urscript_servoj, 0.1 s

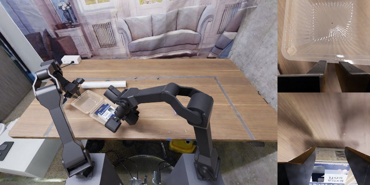R joints 58 113 76 -29 -2 175, 237 138 34, 19 36 -91, -89 45 -1, 47. L joints 29 139 118 -85 21 152, 386 393 34, -5 -44 -89, -87 46 -18, 11. Camera -146 5 631, 69 3 -72, 1 -100 -2
servoj([1.0075, 1.9762, 1.3340, -0.5136, -0.0314, 3.0505]) # right
rq_move(116) # right
servoj([0.5066, 2.4206, 2.0635, -1.4920, 0.3731, 2.6545]) # left
rq_move(222) # left

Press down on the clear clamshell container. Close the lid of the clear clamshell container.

servoj([1.0057, 1.9746, 1.3339, -0.5120, -0.0348, 3.0395]) # right
rq_move(114) # right
servoj([0.5000, 2.4214, 2.0617, -1.4985, 0.3671, 2.6506]) # left
